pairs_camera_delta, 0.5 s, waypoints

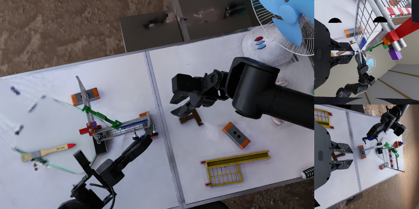R 60 8 1056, -47 30 83, -5 -95 32, 27. L -34 109 1014, 72 -64 28, 35 -2 -94, 14. Camera 1112, 0 -34 -94

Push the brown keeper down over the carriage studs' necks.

R: grip=-1 | L: position x=-16 y=+0 z=+5 rotation rx=-9.1 ry=+10.9 rz=-6.1 grip=-14
